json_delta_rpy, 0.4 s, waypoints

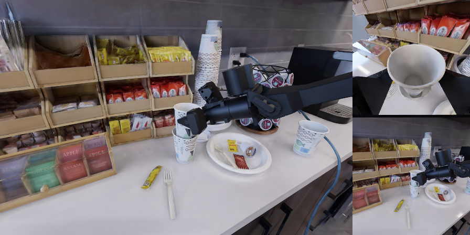R 511 298 167, 76 50 -42, 51 -86 -9, 77. Camera 99 537 417, 80 -38 -47, -43 -90 2

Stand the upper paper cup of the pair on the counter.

{"arm": {"position": {"x": -2.1, "y": -1.6, "z": 43.1}, "rotation": {"roll": 0.1, "pitch": -0.1, "yaw": 0.0}, "grip": 0.87}}
